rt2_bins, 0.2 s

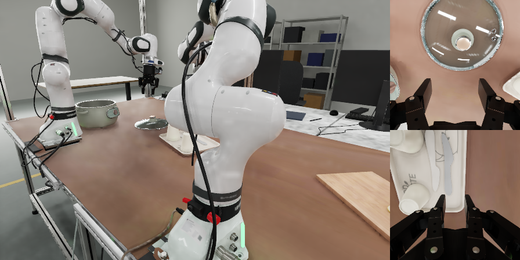R 490 -27 187, 2 0 -100, 97 -24 2, 32. L 465 417 209, -20 -9 -98, 37 -93 1, 66. Camera -379 -819 469, 68 66 -33, 70 -72 0

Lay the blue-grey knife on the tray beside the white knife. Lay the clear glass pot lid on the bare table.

0 128 128 128 128 128 128 162 128 128 128 128 128 128 64
